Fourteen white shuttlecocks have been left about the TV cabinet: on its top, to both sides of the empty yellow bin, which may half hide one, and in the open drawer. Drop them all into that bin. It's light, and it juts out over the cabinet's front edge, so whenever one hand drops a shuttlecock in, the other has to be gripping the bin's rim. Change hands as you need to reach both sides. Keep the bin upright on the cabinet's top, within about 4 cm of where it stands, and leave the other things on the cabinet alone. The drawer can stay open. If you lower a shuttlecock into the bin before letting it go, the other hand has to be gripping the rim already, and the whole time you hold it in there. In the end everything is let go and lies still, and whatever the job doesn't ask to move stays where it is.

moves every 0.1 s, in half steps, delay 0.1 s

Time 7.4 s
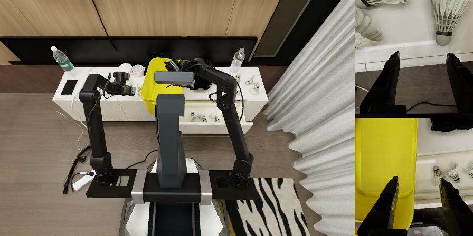C561 R511678398502582558599507486050 L427720416505581558600501490055

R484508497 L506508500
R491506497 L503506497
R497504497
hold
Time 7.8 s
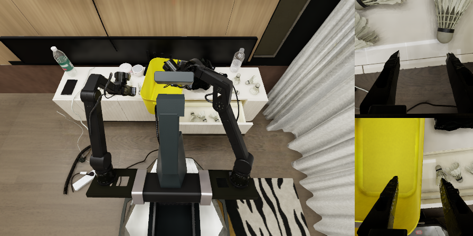C561 R509679398502582558599507486050 L428721417506582557599500489055

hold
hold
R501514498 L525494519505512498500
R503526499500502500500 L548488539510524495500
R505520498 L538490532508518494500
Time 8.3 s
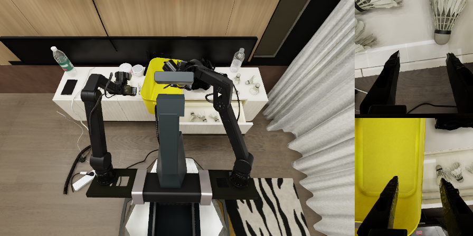C561 R508682397503582558599507486050 L432720420511580559598500481055

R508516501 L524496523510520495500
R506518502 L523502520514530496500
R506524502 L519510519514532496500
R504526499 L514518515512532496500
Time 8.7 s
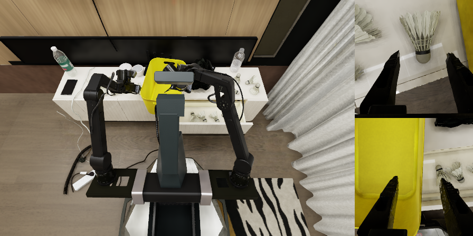C561 R509685397504582558599506486050 L438719424524575562593499464055

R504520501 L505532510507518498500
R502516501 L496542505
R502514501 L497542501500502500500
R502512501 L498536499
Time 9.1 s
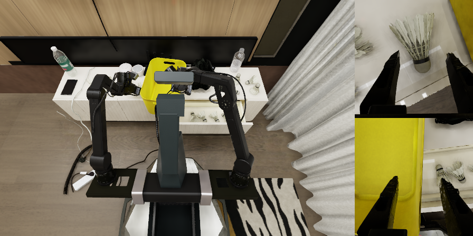C561 R509689397504582558599506485050 L440725426532571562589500454055

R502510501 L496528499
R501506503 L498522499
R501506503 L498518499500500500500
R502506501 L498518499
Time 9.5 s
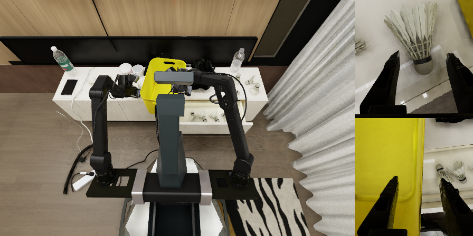C561 R509691397504582558599506485050 L440730426533571562588500453055

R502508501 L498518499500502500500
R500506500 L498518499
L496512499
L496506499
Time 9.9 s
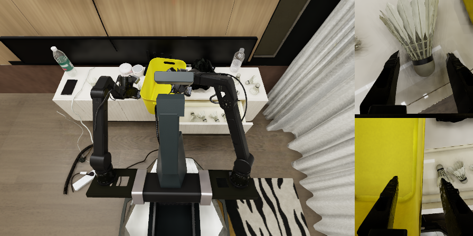C561 R509692397504582558599506485050 L440733426534571562588500452055

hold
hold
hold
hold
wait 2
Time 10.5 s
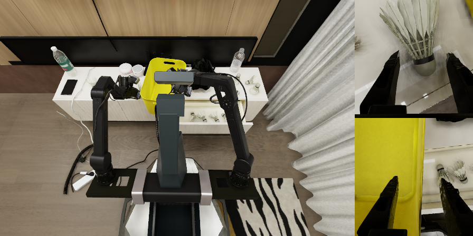C561 R509692397504582558599506485050 L440733426533571562588500452055

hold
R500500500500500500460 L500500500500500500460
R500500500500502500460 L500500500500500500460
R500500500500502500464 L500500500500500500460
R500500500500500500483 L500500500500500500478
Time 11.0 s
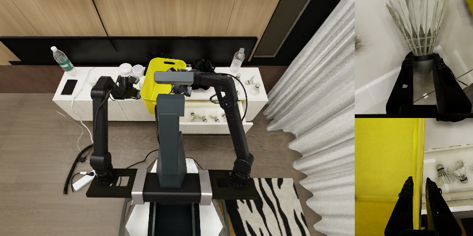C561 R509692397504582558599506485003 L440733426533571562588500452017

L500500500500500500484
L500500500500500500484
L500500500500500500484
L497470501
L496442501502500501490
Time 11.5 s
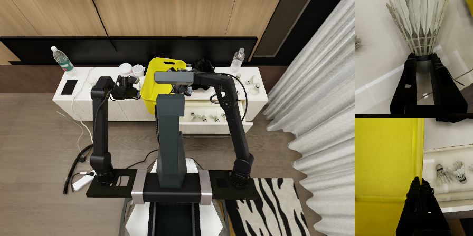C561 R509692397504582558599506485003 L439733425533572561588499452017

L492416506504498499490
L490406511509496499490
L487412508506496500490
L490438505
